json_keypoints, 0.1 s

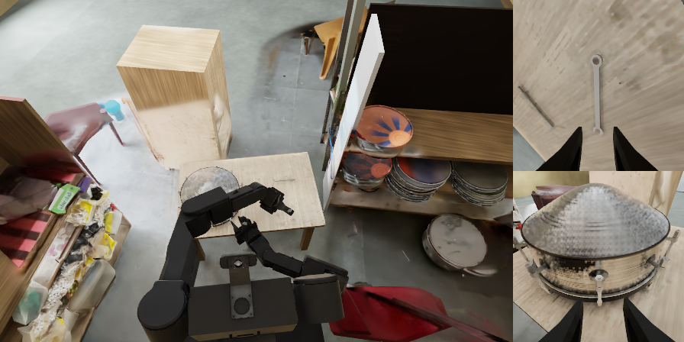R 414 20 80, 82 51 -25, 52 -85 0, 35. L 488 -163 68, 31 -26 -91, -67 62 -41, 28. Camera -161 -36 1281, 57 -4 -82, -10 -100 -2
{"right": {"points": [314.8, -41.1, 109.6, 399.4, 43.1, 79.6, 428.1, -3.5, 79.7]}, "left": {"points": [450.0, -132.2, 177.8, 471.8, -148.3, 58.4, 503.9, -177.6, 77.7]}}

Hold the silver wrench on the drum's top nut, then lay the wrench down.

{"right": {"points": [307.2, -46.0, 111.8, 390.4, 39.2, 80.1, 420.1, -7.9, 80.4]}, "left": {"points": [450.7, -127.5, 195.1, 472.8, -145.0, 76.0, 505.3, -174.7, 96.2]}}
